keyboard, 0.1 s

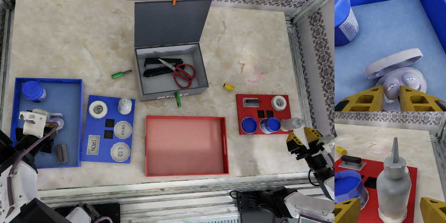R 642 780 117, -30 21 93, 95 -1 30, 59. L -230 822 124, 20 71 67, 97 -6 -23, 14. Camera 860, 18 96 22, 98 -19 0

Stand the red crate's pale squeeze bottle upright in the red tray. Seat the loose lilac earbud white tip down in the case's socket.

L> a1 e1 z15
